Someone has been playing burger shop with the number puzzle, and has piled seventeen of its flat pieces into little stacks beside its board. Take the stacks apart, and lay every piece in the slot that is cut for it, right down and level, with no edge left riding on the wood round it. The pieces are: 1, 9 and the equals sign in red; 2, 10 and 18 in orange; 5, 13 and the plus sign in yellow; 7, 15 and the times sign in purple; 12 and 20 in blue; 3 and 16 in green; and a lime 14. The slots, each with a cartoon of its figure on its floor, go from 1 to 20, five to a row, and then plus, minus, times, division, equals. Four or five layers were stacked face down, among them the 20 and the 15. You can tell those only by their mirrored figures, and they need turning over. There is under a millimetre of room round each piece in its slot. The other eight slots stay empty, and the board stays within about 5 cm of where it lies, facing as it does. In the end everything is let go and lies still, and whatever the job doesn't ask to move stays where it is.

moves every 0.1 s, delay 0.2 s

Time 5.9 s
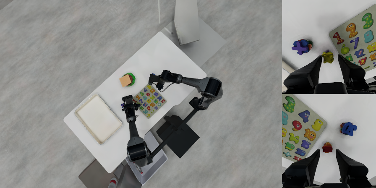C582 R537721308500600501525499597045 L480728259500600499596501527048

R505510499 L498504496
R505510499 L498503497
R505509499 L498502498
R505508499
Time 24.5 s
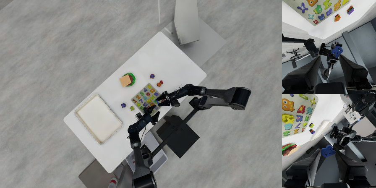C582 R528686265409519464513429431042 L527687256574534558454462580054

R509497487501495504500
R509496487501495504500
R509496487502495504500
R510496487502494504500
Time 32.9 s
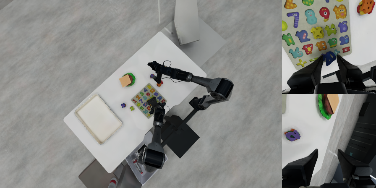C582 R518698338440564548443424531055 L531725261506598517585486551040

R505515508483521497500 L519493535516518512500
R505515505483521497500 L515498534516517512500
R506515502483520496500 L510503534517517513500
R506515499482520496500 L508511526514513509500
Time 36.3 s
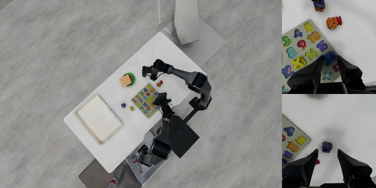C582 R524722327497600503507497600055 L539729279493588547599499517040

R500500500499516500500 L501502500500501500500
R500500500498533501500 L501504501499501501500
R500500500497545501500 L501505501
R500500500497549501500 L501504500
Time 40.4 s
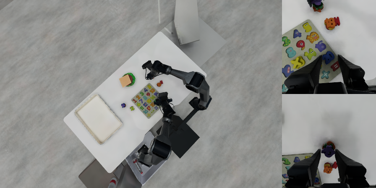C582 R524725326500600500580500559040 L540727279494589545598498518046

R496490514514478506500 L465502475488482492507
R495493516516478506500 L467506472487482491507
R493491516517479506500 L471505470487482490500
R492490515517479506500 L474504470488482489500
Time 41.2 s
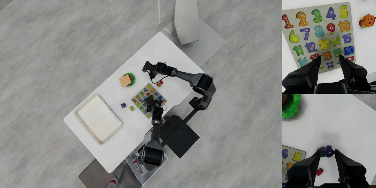C582 R522719333484596523546486588040 L523726265500598520581489557052

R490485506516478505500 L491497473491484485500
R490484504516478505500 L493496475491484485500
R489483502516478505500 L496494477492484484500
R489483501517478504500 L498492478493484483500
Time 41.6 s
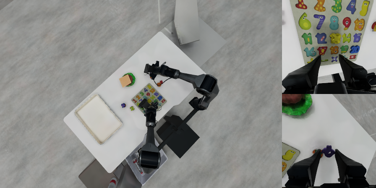C582 R521717335474591533525473593040 L519725257512599511566484574052

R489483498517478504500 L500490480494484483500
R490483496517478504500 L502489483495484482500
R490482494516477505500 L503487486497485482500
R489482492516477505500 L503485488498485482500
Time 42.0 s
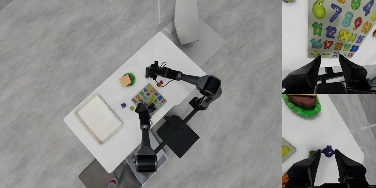C582 R518713335462584540504459591040 L518723252529596507546480587052

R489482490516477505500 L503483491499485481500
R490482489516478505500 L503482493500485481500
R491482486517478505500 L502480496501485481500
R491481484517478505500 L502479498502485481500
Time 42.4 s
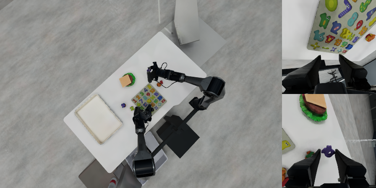C582 R516710333449576541484445582040 L519718249545588512523475594052

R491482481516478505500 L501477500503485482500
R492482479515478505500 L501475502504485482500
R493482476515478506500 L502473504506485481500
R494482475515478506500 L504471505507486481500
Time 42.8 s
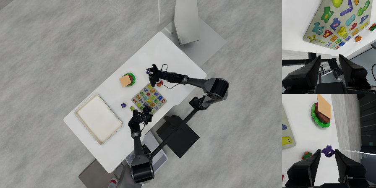C582 R514706328437567540469432566040 L519711250559577524499471596052

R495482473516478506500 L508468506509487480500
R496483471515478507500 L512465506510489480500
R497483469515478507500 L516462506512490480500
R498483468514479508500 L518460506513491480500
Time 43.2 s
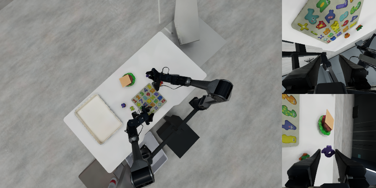C582 R513702320426559532457421545040 L520702253567562540476467591052

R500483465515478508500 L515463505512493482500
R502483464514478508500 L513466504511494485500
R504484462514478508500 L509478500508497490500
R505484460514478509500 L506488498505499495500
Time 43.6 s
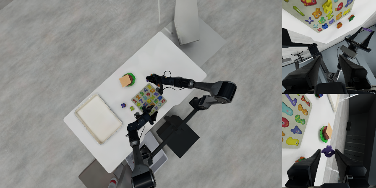C582 R513699310416550522455414523040 L525691256572542555458464583052

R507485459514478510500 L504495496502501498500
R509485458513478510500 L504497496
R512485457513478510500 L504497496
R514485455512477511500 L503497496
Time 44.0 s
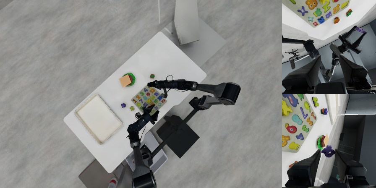C582 R514695298409541507459409499040 L526687257573535559453463580052

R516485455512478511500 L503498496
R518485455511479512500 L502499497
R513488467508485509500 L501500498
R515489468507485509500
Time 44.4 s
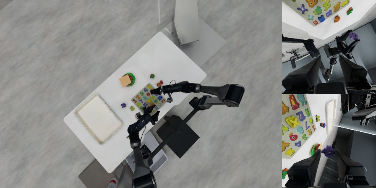C582 R519692284406532490471407478040 L527687257574534558454463580052

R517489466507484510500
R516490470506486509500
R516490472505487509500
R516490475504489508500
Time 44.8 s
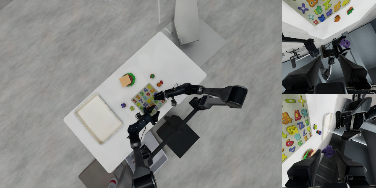C582 R523689274406525476484407467040 L527687256574534558454463581052

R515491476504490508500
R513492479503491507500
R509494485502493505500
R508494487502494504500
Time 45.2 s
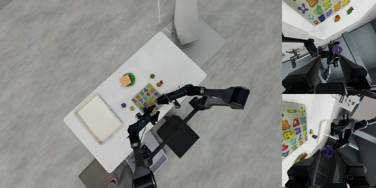C582 R528687267408520467495408461040 L527687256574534558454463581052

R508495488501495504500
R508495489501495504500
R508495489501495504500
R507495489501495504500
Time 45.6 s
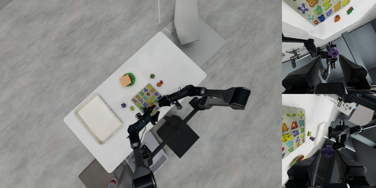C582 R530686263409517462500409459040 L527687256574534558454463581052

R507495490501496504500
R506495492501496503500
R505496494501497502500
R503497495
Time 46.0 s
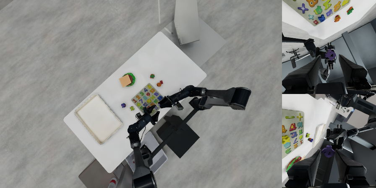C582 R531686261410515459504409458040 L527687256574534558454463581052

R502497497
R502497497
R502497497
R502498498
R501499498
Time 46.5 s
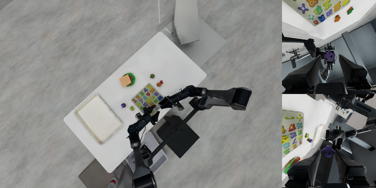C582 R532685260411515458505410457040 L527687256574534558454463581052

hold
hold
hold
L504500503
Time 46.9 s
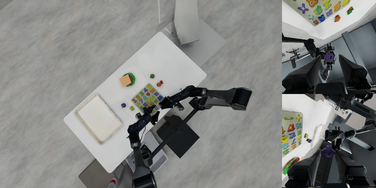C582 R532685259411514457506410457040 L527687256574534558454463581052

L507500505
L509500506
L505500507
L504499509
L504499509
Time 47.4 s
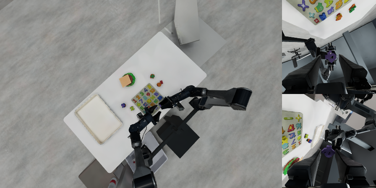C582 R532685259411514457506410457040 L529687256575534557455463581052

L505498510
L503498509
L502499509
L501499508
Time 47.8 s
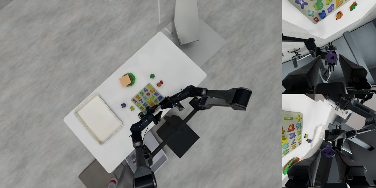C582 R532685259411514457506410457040 L532686257575534557456462581052

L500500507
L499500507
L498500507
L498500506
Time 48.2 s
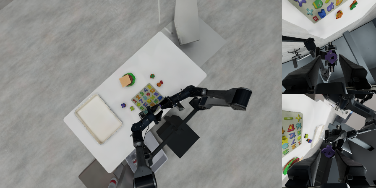C582 R532685259411514457506410457040 L533686257575534557456462581052

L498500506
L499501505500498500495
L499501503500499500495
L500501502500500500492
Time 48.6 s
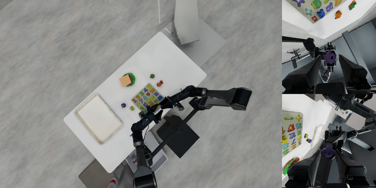C582 R532685259411514457506410457040 L532686258574534558455461581052

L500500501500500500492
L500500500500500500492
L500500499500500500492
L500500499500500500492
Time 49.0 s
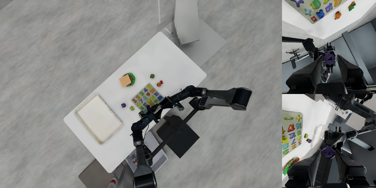C582 R532685259411514457506410457040 L532686259574534558454462580041

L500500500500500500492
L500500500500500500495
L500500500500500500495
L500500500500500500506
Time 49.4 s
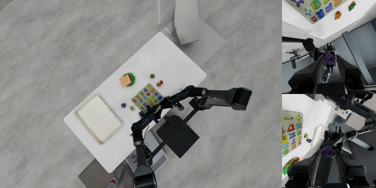C582 R532685259411514457506410457040 L532686259574534558454462580037

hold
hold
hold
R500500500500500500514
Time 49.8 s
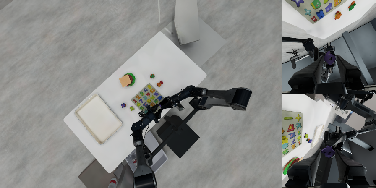C582 R532685259411514457506410457040 L532686259574534558454462580037

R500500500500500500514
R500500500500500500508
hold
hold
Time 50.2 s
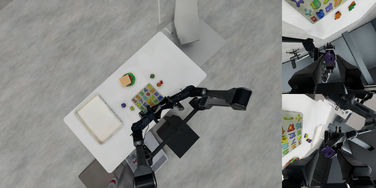C582 R532685259411514457506410457052 L532686259574534558454462580037

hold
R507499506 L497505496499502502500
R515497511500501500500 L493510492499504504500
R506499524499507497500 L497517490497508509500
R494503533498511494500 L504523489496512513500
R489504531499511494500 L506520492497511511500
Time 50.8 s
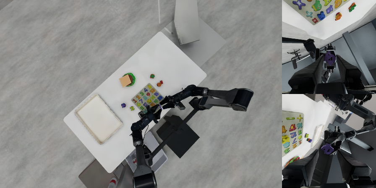C582 R535684261411514457506410457053 L531688258574537557457461581037

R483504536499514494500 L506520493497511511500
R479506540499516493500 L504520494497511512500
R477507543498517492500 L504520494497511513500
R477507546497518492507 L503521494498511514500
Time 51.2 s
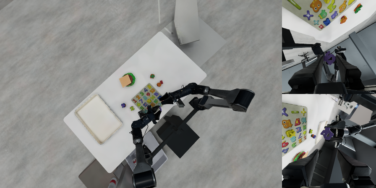C582 R533685269408519467497409458053 L532694256575547546472459587037

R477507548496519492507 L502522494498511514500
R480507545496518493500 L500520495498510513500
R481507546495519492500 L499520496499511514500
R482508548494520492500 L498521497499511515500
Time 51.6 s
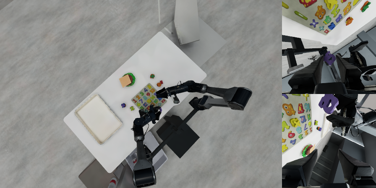C582 R526687282405525482483409462059 L534700254573558536489458590037

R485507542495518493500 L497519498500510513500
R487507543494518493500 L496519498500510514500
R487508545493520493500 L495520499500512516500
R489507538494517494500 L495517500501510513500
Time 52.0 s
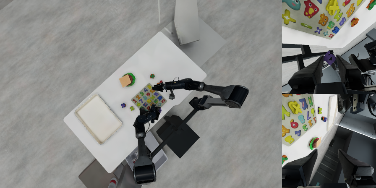C582 R521689294405532499470409470059 L533706253568568528505458591037

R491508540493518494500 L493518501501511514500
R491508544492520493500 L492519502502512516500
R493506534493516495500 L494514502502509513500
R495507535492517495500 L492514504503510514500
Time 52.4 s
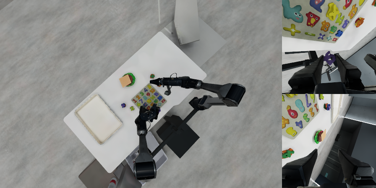C582 R518691306409539514459410482059 L532711253560577520522459589037

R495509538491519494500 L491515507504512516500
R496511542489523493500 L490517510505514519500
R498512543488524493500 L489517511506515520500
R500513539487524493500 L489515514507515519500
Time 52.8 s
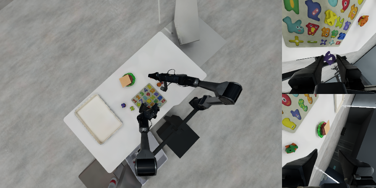C582 R517693317415545527452412498059 L531716254550585516540461583037

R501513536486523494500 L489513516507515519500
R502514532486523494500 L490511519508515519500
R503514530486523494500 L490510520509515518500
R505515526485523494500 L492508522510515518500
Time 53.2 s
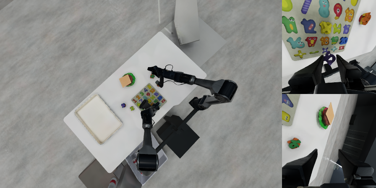C582 R517697329427555540449417522059 L528721258535593514561466571037

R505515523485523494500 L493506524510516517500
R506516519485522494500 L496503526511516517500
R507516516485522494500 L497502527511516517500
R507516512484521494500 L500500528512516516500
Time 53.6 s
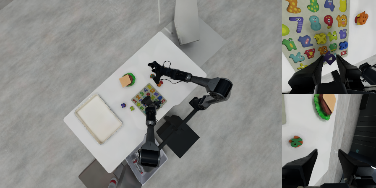C582 R519701337442566547452425546059 L526724265521596518578472556037

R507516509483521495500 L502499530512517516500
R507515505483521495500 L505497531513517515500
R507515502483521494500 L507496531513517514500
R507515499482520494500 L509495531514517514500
